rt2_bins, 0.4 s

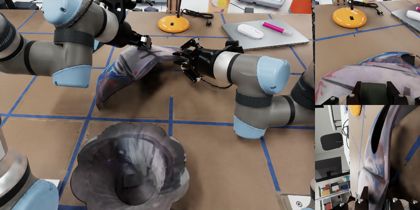R 507 -14 87, 67 66 -34, -33 -15 -93, 22. L 539 95 110, 63 -44 -64, -45 -88 16, 38. Camera -68 11 481, 68 5 -73, 6 -100 -1

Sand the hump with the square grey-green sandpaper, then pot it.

0 127 127 126 128 129 128 254 137 135 126 125 132 128 254
